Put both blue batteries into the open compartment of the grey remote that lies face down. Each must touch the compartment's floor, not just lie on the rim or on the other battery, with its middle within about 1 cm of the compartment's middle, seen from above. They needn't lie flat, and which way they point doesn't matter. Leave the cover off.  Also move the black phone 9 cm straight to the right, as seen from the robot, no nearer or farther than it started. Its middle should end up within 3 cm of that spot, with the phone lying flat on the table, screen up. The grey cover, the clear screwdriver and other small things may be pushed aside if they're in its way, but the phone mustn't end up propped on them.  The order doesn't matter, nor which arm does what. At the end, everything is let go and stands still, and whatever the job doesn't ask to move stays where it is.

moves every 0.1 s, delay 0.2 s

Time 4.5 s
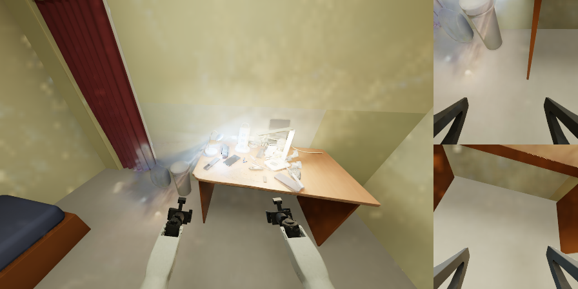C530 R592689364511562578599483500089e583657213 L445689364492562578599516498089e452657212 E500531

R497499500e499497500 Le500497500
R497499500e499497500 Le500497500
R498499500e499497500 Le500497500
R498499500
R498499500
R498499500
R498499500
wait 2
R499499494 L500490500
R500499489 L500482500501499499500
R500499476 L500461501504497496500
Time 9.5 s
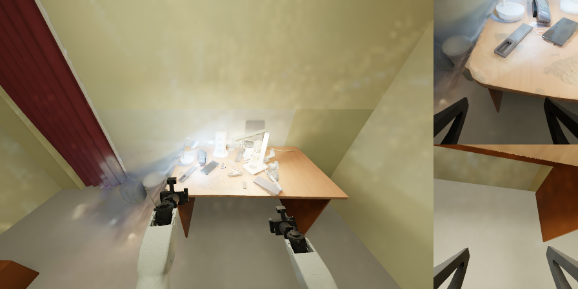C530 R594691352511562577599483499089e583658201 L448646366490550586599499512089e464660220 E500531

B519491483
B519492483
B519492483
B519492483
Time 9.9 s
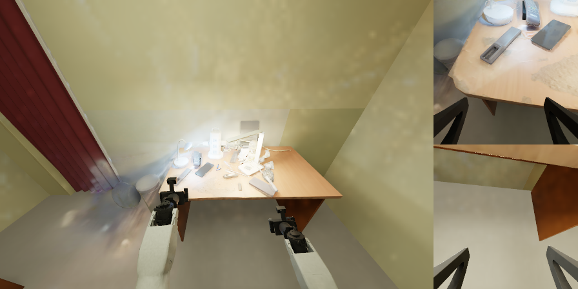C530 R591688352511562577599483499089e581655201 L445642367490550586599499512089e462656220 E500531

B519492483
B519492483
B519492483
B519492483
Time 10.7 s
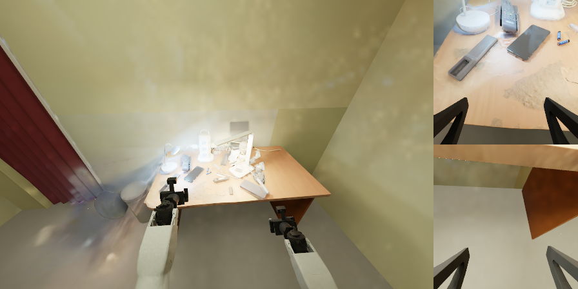C530 R593690352512562577599483499089e581657202 L447644368490550586599499512089e463658221 E500531

B506497498
hold
hold
hold
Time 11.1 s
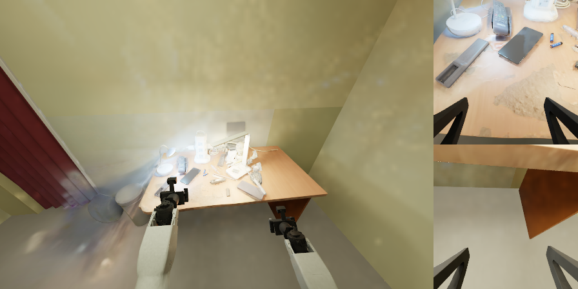C531 R592691355511562578599483500089e583658204 L446646369489550586599499513089e464660222 E500531

hold
L503498507500500500460
L506496515500500500460
L515494534502502500460
L522490549504504500473
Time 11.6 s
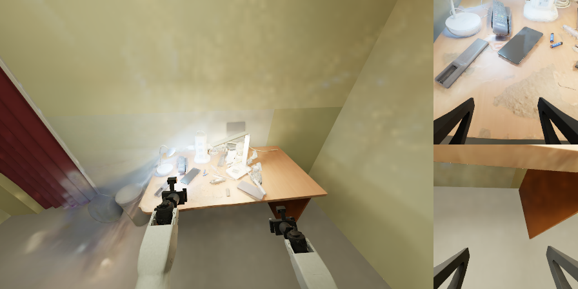C531 R592691355511562578599483500089e583658204 L446646370489550586599499513064e464659224 E500531

L527492561504506500488e491490551
L527492566504507501500e488487555
L525496567500508501500
L521498568497507501500
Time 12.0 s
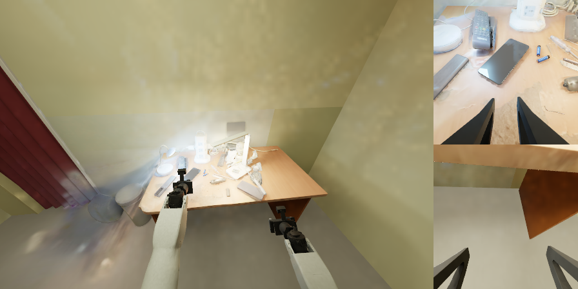C531 R592691355511562578599483500089e583658204 L457646389495548588600498506026e464657239 E500531

L525503570490508501500e495469574
L531507573485510501500e496459583
L530516574478510501500e498447591
L529523577474510502500e472428603
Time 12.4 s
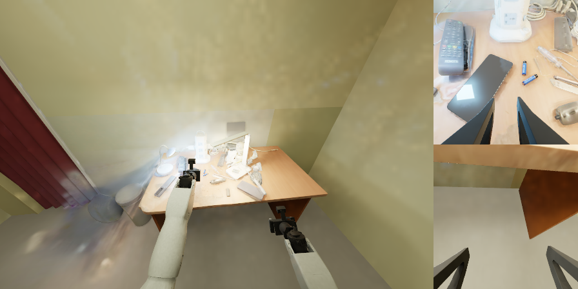C531 R592691355511562578599483500089e583658204 L465648410503552585600500497026e461650260 E500531

L526531570474508503500e476426596
L520538564474507504500e485424591
L505538553479503505500e490433575
L497536541483501504500e493444559
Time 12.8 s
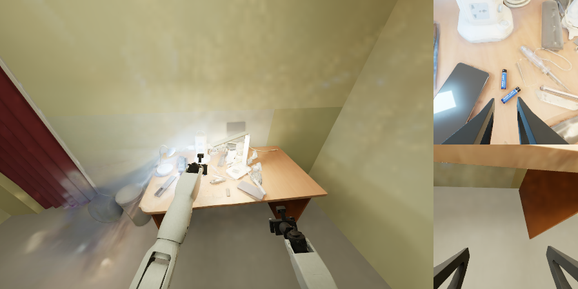C531 R592691355511562578599483500089e583658204 L477654425511565575599498487026e459640278 E500531

L492527530488500504500e494457543
L489516519493499503500e495470528
L489502511498498502500e496485513
L493494505
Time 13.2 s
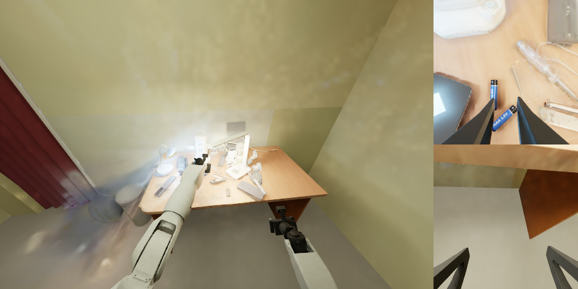C531 R592691355511562578599483500089e583658204 L480665435511577563599499484026e457628293 E500531

L499498501
hold
hold
hold
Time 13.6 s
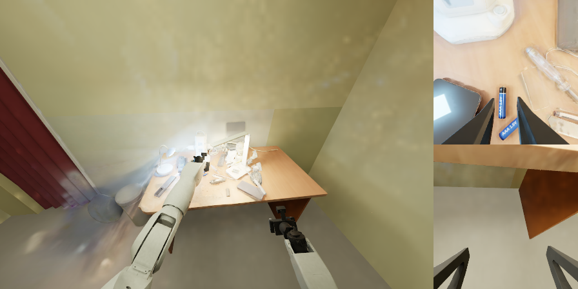C531 R592691355511562578599483500089e583658204 L477664437509577563599500486026e456624296 E500531

L499504500
L497507501
L496512501
L495513502
L496512501
L498509501
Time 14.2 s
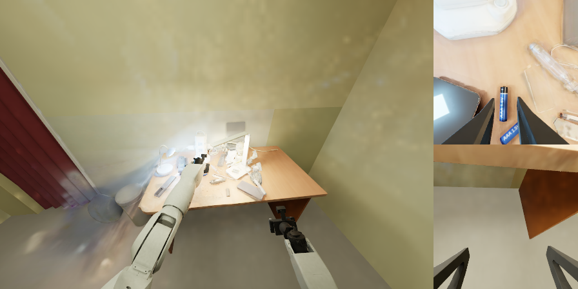C531 R592691355511562578599483500089e583658204 L477669437509578562599500486026e457624296 E500531

L499503502
L500501502e494495502
Le493496502
hold
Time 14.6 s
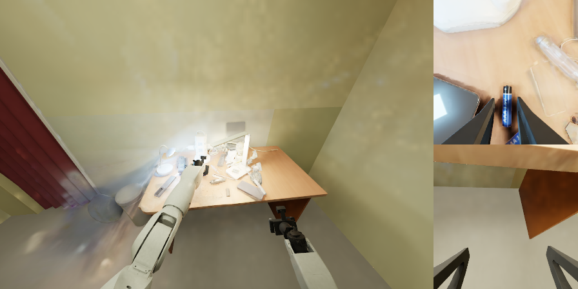C531 R592691355511562578599483500089e583658204 L476672438509578563599500486026e456624296 E500531

L497498500
L497500500
L497499500
L497498500
L497499500
L498499500
L498499500
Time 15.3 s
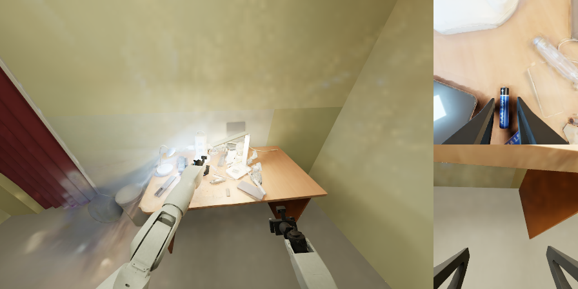C531 R592691355511562578599483500089e583658204 L477672438509577563599500486026e455623297 E500531

hold
L499498500
L499499500
L499499500
hold
L500499500500500499475
L499499500500500499475
L499499500500500499489
L500499500500500499492
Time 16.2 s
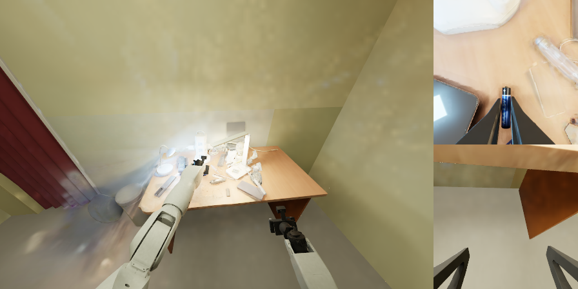C531 R592691355511562578599483500089e583658204 L476672438509577563599500486011e455623297 E500531

L501499500500500500492
L501499500500500500492
L500491498
L498482496
L487472480501502499492
L477467467502503499492
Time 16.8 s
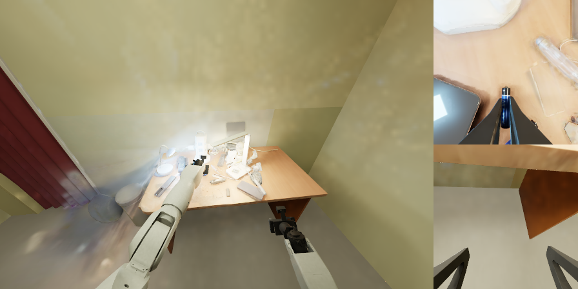C531 R592691355511562578599483500089e583658204 L476671437510578562599499486009e453624295 E500531

L462475450502503500492
L452485443501502501492e407505454
L443488436501504502492e397495448
L436483427502505501492e392490438
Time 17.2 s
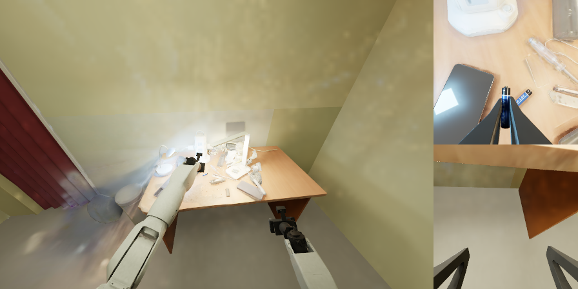C531 R592691355511562578599483500089e583658204 L470659427514575565598497483009e440629287 E500531

L425483422503507501492e386481429
L414487416503507501492e380471420
L404493416503508501492e378458416
L395496415503510500492e378445413
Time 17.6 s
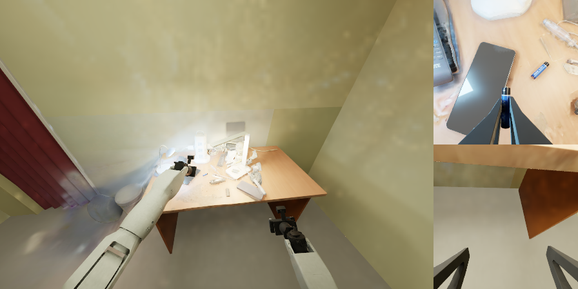C531 R592691355511562578599483500089e583658204 L457655416515574566598498480009e419629276 E500531

L387500421503510500492e383436415
L378503426503510500492e390430418
L379509435502510500492e404431426
L382514442502509501492e418435435
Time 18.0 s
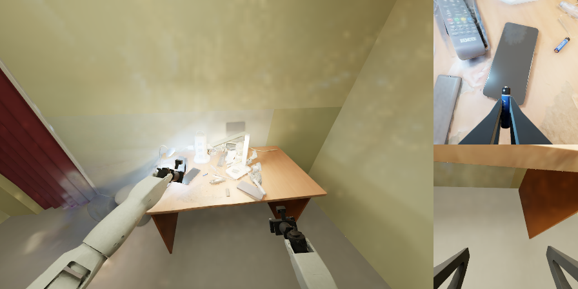C531 R592691355511562578599483500089e583658204 L440656404518572567597498476009e400624264 E500531

L397516451501508501492e434445447
L414518460501506501492e451455458
L437515471500504502492e466467470
L458513481e481479482
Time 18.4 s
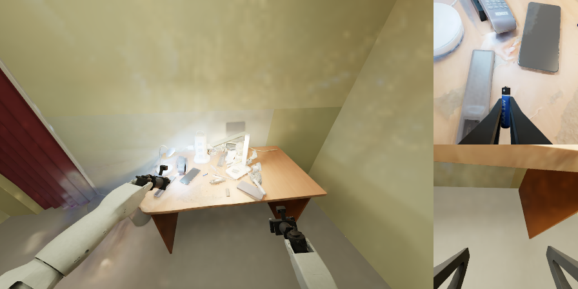C531 R592691355511562578599483500089e583658204 L420658395523570568595497470009e385614252 E500531

L483505492
L504500499
L508499501
L506500501
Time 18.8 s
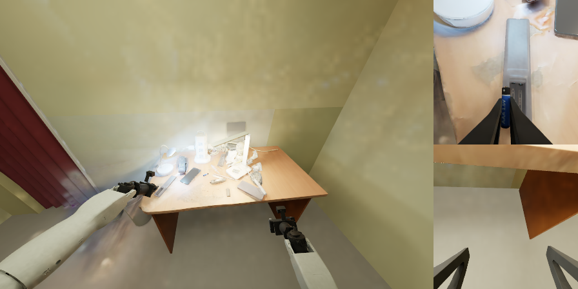C531 R592691355511562578599483500089e583658204 L403663388521571567595500469009e377607245 E500531

L504500500
L504500500
L503500500
L503500500
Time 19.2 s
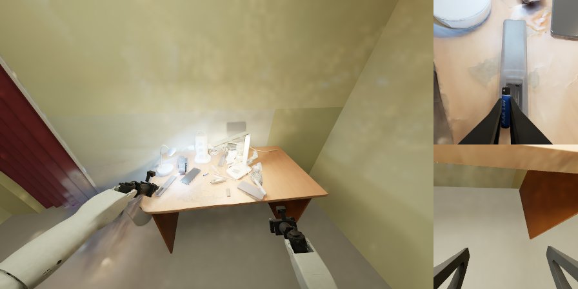C531 R592691355511562578599483500089e583658204 L405663388522571567595500468009e377607246 E500531

L503499500
L503500500
L502499500
L502499500
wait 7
L502502501501501500492
L504505502
L504507502500501500492
L502507502
L499503503
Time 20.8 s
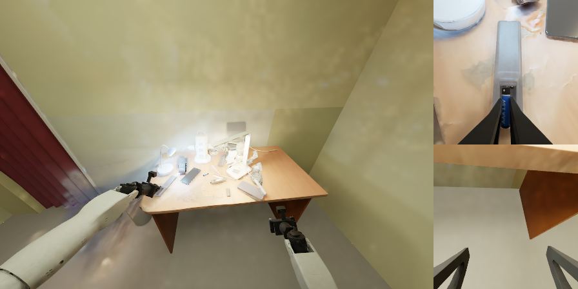C531 R592691355511562578599483500089e583658204 L407664388524570567594499467009e378608246 E500531

L498501503
L498499502
L498498501
L498498501
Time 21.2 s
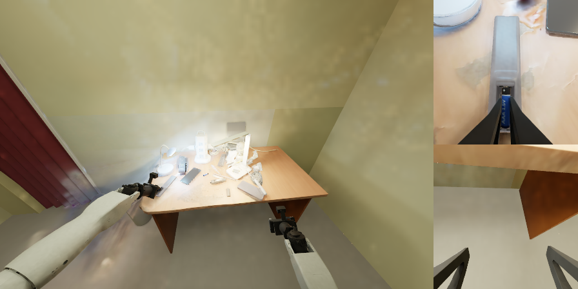C531 R592691355511562578599483500089e583658204 L408667389525571567594499467009e379609246 E500531

L498498501
L498497501
L498498501
L498497501
L498498501
L498498501
L498498501
L498498501
L498498501
L499497501
L499498501
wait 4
L500499500500501500528
L500499500500501500528
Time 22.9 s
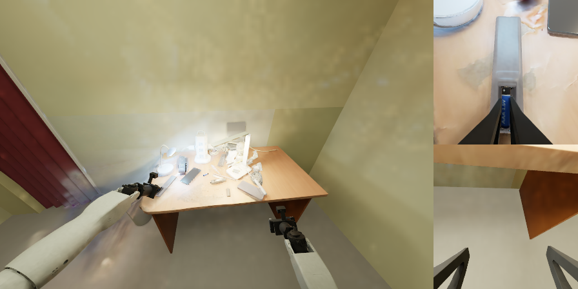C531 R592691355511562578599483500089e583658204 L407667389524570567594499467009e379609247 E500531

L500498500500500500522
hold
hold
hold
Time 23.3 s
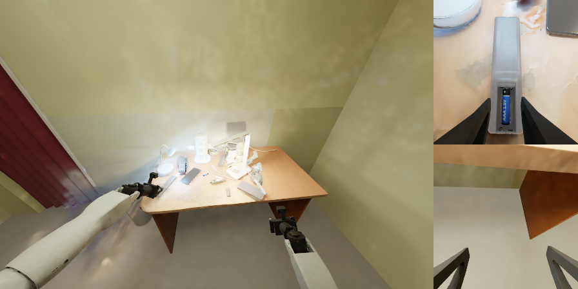C531 R592691355511562578599483500089e583658204 L408667389525570567594499466035e379609247 E500531

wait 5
L501492500501500500494
L503483502501501500494
L518471510504505498500
L528464517507509497500
L545463527511514496500
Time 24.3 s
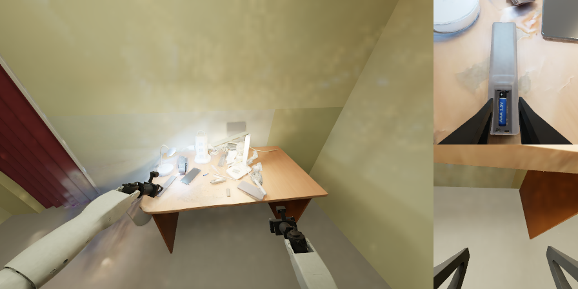C531 R592691355511562578599483500089e583658204 L410664390526569567594499465029e379609248 E500531

L555468533512516495500
L565480535509517494500
L566487536506517495500
L564490538503516497500
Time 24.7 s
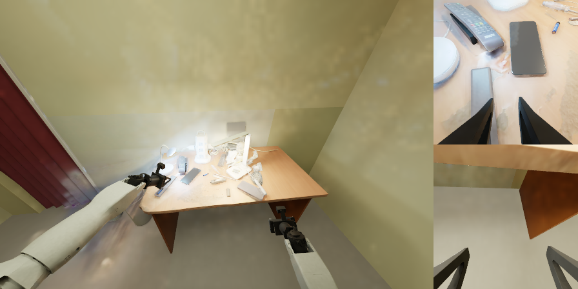C531 R592691355511562578599483500089e583658204 L426652399542559569585500447029e383609255 E500531

L561489538502515499500e543507551
L540489527502510500500e530504534
L541495525499510501500
L528500516498507502500
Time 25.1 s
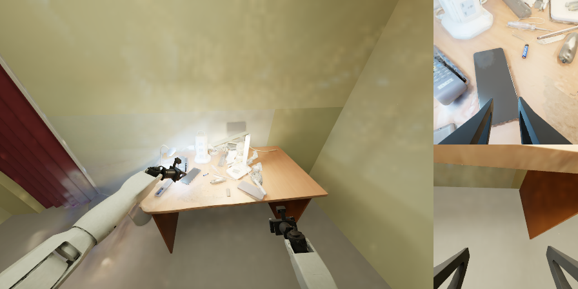C531 R592691355511562578599483500089e583658204 L448651411558556560572500431029e395613272 E500531

L533503524497508504500
L531496518499507502500
L537501523498508505500
L528499516498506503500
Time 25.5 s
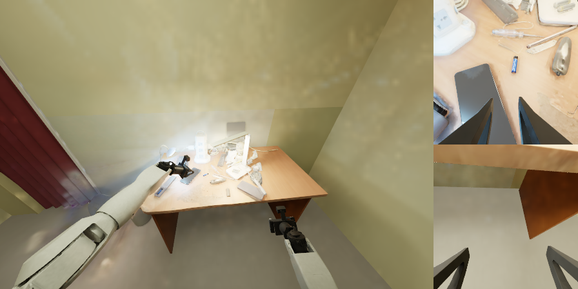C531 R592691355511562578599483500089e583658204 L459653417562560551564499423029e405612283 E500531

L530506520497506505500
L527501514498505503500
L522511516498503505500
L527514514498503504500
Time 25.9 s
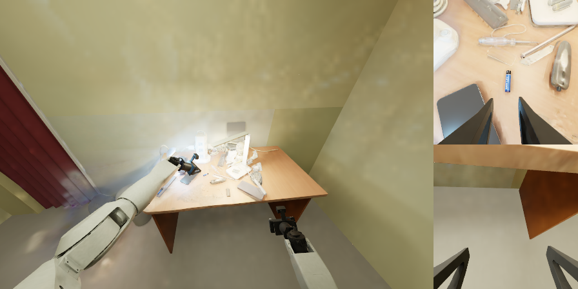C531 R592691355511562578599483500089e583658204 L470657423562566543557500418029e416609294 E500531

L518519511498502504500
L516514505
L508507502
L500504501
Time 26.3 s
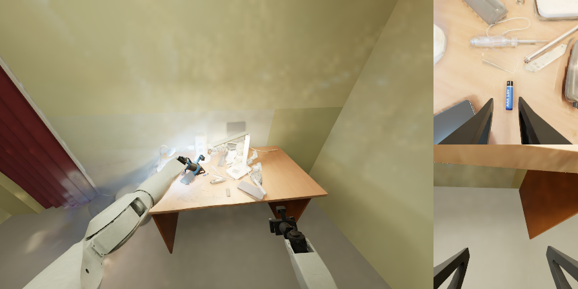C531 R592691355511562578599483500089e583658204 L478664428560570539554500416029e427608300 E500531

L497500501
hold
hold
L500498500
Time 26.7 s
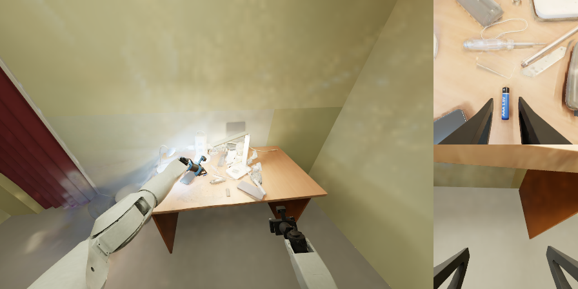C531 R592691355511562578599483500089e583658204 L479665428560570539554500416029e430608301 E500531

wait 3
L500502500
L501505500
L500511500499500500500
L502514499
L505512499
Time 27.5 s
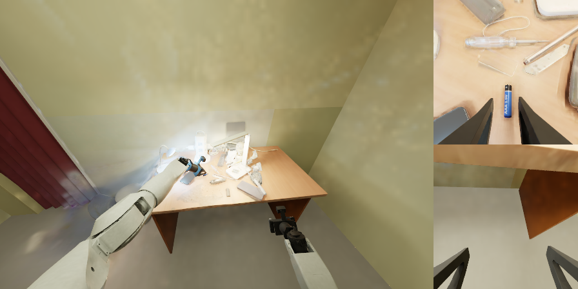C531 R592691355511562578599483500089e583658204 L478667428560570539554500416029e430608301 E500531

L505509499
L503507499
L502506498
L501503499
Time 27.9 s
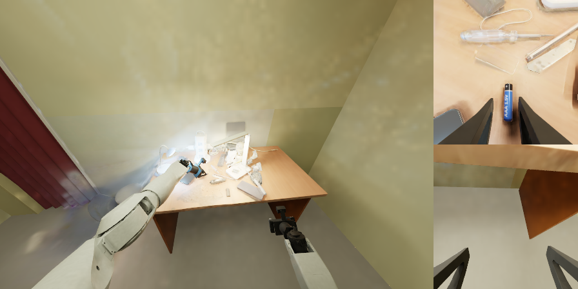C531 R592691355511562578599483500089e583658204 L479670429560570539554500416029e433609302 E500531

hold
hold
L502501499
hold
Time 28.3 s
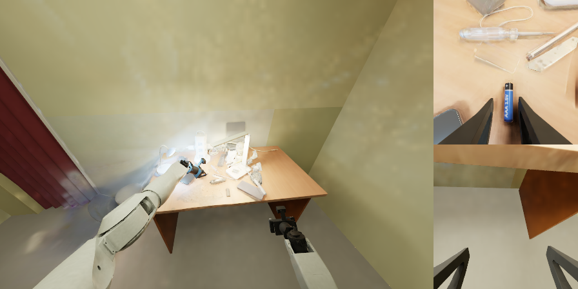C531 R592691355511562578599483500089e583658204 L478671429560570539554500416029e433609302 E500531

hold
hold
hold
hold
L500499499499501500471
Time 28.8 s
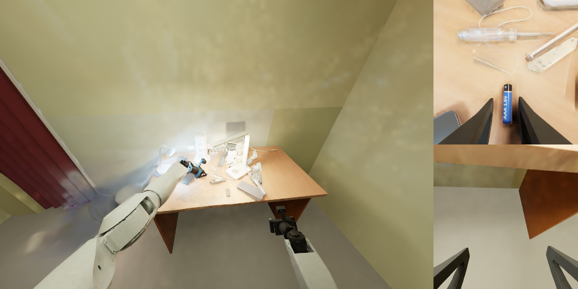C531 R592691355511562578599483500089e583658204 L479671429560570539554500416029e434609302 E500531

L499499500499501500471
L499498501500500500486
L501499500500500501492
L500499500500500501492
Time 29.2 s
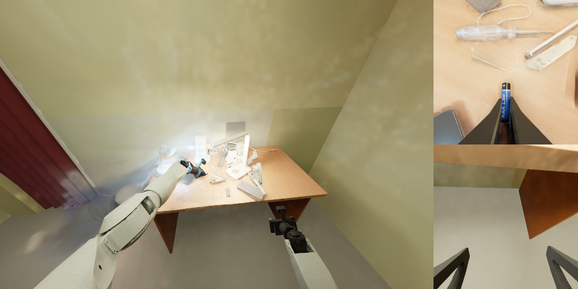C531 R592691355511562578599483500089e583658204 L479672428561570538553499415009e434609302 E500531

L499499500500500500492
L497492499500499500492
L497483498
L486473493500495500492
L478478494500494500492
L466477486500492500492
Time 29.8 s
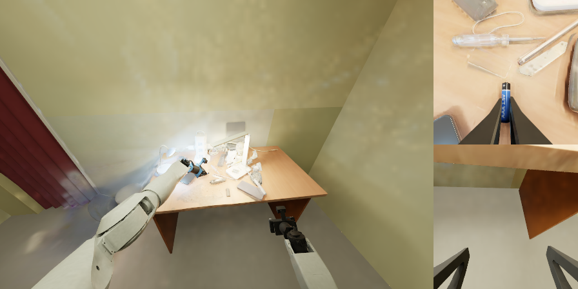C531 R592691355511562578599483500089e583658204 L481668427561570537553499415009e431609301 E500531

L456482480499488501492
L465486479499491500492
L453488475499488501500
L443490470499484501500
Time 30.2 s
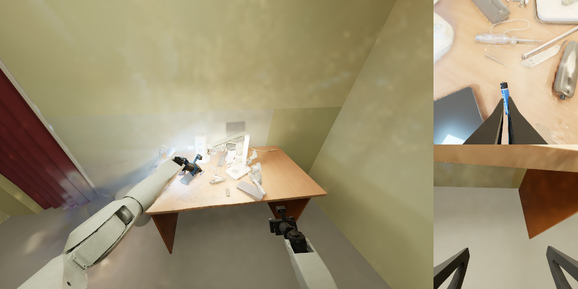C531 R592691355511562578599483500089e583658204 L471658423557570544562499422002e416610293 E500531

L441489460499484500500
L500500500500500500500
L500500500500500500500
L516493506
